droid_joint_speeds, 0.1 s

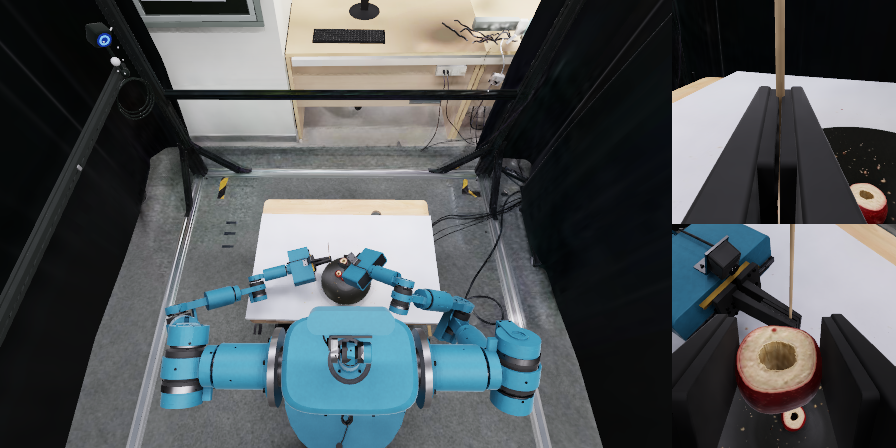R joints 131 -92 21 118 14 -85 -144, 392 7 223, 49 61 -62, 77 -63 -1, 29. L joints -105 -62 164 -83 -1 -29 -21, 447 70 110, 27 -96 -1, -96 -27 -1, 1. Camera -99 18 1387, 49 2 -87, 1 -100 -1

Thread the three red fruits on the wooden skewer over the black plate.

[0.63, -0.48, 0.32, -0.16, 0.46, -0.53, 0.14, 0.62, 0.00, 0.00, 0.00, 0.00, 0.00, 0.00, 0.00, 1.00]
